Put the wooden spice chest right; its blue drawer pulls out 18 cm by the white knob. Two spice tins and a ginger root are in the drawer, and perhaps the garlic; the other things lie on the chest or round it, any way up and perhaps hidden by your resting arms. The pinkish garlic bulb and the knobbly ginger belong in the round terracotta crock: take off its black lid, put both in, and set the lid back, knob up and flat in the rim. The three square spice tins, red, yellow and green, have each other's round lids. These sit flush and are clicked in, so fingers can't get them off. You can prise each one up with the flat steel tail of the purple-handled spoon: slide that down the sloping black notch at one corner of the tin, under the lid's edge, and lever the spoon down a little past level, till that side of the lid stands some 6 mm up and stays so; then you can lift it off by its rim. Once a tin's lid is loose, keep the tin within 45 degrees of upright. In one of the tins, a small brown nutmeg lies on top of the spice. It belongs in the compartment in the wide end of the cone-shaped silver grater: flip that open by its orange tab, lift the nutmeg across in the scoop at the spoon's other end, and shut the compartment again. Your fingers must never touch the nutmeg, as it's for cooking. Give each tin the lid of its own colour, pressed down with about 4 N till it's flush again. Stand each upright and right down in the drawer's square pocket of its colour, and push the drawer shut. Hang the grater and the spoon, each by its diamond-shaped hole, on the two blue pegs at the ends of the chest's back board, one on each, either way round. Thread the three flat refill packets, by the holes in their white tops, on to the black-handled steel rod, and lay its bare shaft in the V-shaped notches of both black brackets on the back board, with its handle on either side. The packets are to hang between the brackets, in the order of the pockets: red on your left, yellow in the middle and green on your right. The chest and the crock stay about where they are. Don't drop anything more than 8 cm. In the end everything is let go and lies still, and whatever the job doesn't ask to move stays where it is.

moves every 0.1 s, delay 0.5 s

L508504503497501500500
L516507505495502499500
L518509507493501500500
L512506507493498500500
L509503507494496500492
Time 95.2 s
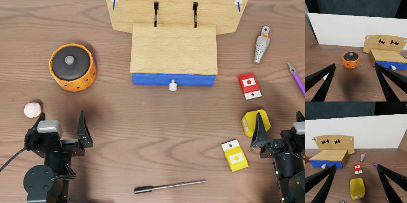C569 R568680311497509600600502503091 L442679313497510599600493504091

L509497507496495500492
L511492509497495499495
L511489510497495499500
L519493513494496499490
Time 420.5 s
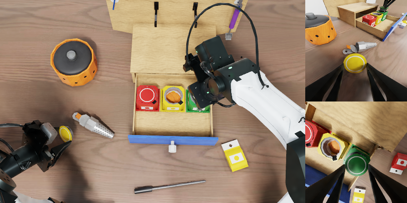C569 R528709335487596523588501547051 L433717309562551560570500428051

R498505501501498502500
R498504500
R498503498
R499502498
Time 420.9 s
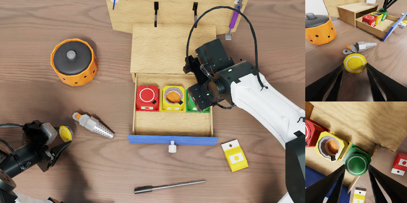C569 R528710335487596523588501547051 L433717309562551560570500428051

R499502498
R499501498
R499501498
R499501498
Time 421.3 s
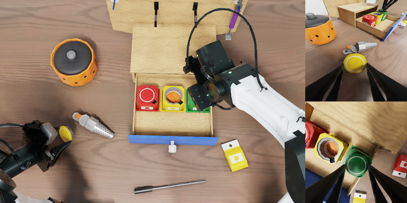C569 R528711336485596525588501547051 L433717309562551560570500428051

R499501499
R499501499499499500514
R499501499499500500514
R500501499499500500508
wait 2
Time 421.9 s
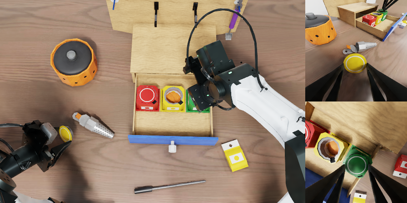C569 R527711335485596525588502548051 L433717309562551560570500428051

hold
hold
hold
hold
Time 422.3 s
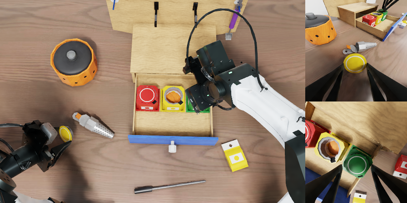C569 R527711335484596524588502548064 L433717309562551560570500428051

hold
R499496501501500500500
R499491502503500501500
R498485505505500502500
R497478507507500503500
R497476508508500503500
R497477508508500503500
R498483507506500502495
R498487506505500502495
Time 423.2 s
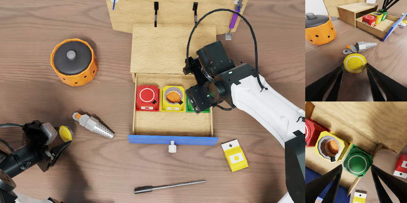C569 R527711335484596524588502548064 L433717309562551560570500428051

R498490506504500501492
R498490506504500501492
R498490506504500501492
R498490506504500501492
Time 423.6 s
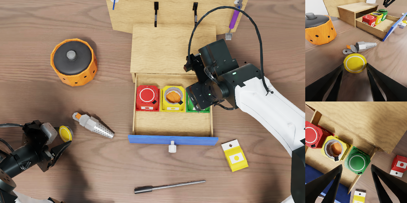C569 R527706336482594528587502548062 L433717309562551560570500428051

R498491505504500501492
R499493505503500501492
R499496503502500500492
R500498502501500500492
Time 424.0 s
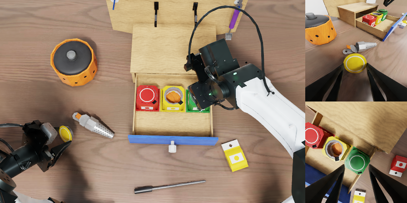C569 R527706336482594529587502548052 L433717309562551560570500428051

R500498502501500500492
R500498502501500500492
R500498502501500500494
R500499502
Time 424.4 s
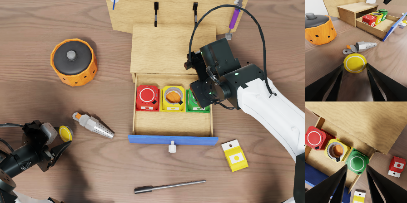C569 R527704337481593531587501548038 L433717309562551560570500428051

hold
hold
hold
R500507499498500499500
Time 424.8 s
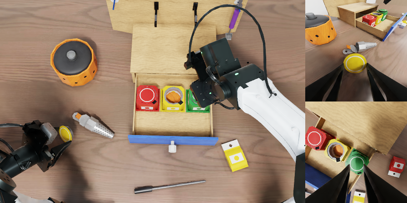C569 R527704337481593531587501549027 L433717309562551560570500428051

R501513498496500498500
R501518497494500498500
R501520497494500497500
R502523496493500497500
R503523495493500497500
R502520495494500497500
R502519495494500497500
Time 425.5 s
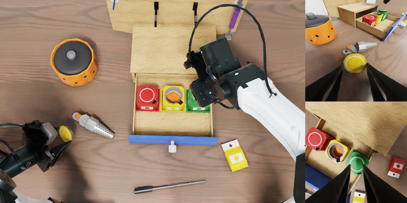C569 R526704337481593532587501549027 L433717309562551560570500428051

R502518495494500498500
R502519495494500498500
R502519495494500498500
R502520495494500497500
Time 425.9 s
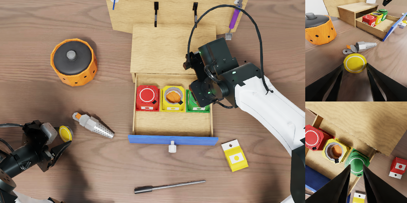C569 R527707337482594529587501549027 L433717309562551560570500428051

R503521495494500497500
R502519495494500497500
R502516495495500498500
R502515495495500498500
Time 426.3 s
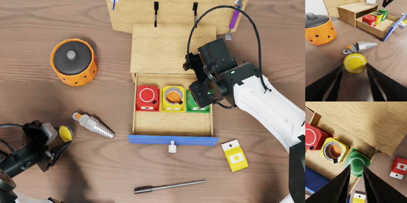C569 R527708337483594528587502549027 L433717309562551560570500428051

R502514495496500498500
R502514495496500498500
R502514495496500498500
R501512496496500498500
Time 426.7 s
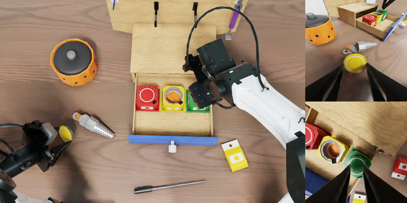C569 R527710337483595526587502549027 L433717309562551560570500428051

R501510496497500499500
R501509496497500499500
R501504497
R501504497
R501504497
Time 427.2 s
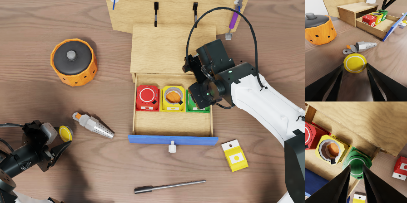C569 R527711337484595525587502549027 L433717309562551560570500428051

R501504497
R501504497
R501504497
R501504497
R501504497
R501504497
R501504497
R501500498500500500500
R501495499
R500487500503500501500
R499478501506500503500
R499469503509500504500
R499462503510500505500
R498458505512500505500
R497459506512500505500
R498467505509500504500
R498473504507500503500
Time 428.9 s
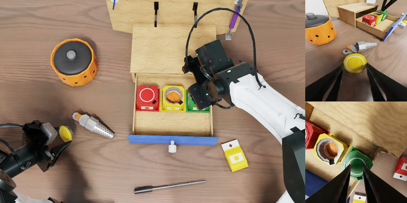C569 R527712336484596524587502549027 L433717309562551560570500428051

R498477503506500503500
R498476504507500503500
R498476505507500503500
R498476505507500503500
